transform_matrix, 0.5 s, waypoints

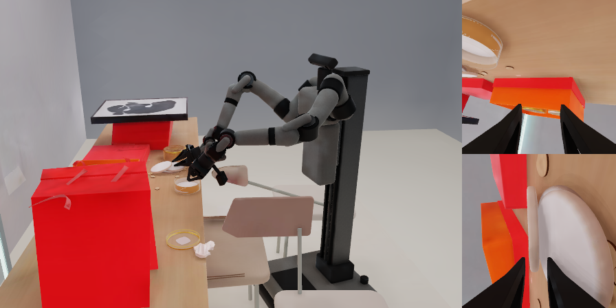R 576 -304 40, 92 -16 -37, -36 7 -93, 20. L 599 94 132, 44 -51 -74, 62 77 -16, 35. Camera 992 1643 804, -32 -88 -34, -94 34 0
right matrix: -0.177 -0.362 0.915 0.576 -0.984 0.069 -0.163 -0.304 -0.004 -0.930 -0.369 0.040; gripper: 0.020
left matrix: -0.653 0.620 0.436 0.599 0.391 0.768 -0.507 0.094 -0.649 -0.161 -0.744 0.132; gripper: 0.035

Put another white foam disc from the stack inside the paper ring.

right matrix: -0.172 -0.308 0.936 0.593 -0.985 0.054 -0.163 -0.312 -0.001 -0.950 -0.313 0.039; gripper: 0.022
left gripper: 0.036
